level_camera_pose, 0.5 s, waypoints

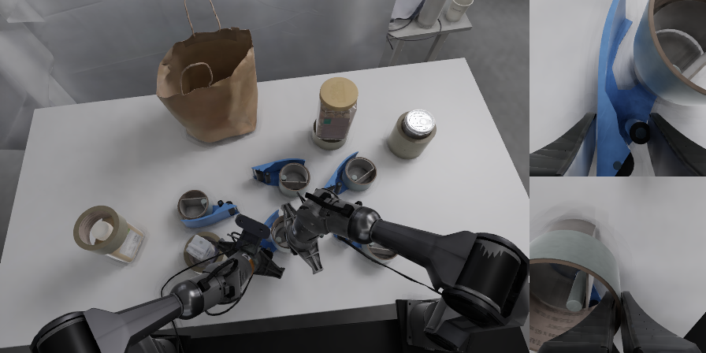R 25 791 179, -17 98 -8, 40 0 -92, 3. L -60 817 182, 22 86 45, 90 0 -44, 34. Camera 871, -5 91 42, 100 6 0
R506698295483598492540500408003 L485704295522586545590500456034

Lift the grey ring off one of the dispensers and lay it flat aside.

R510685298484599493539500408000 L485704295522586545590500456020
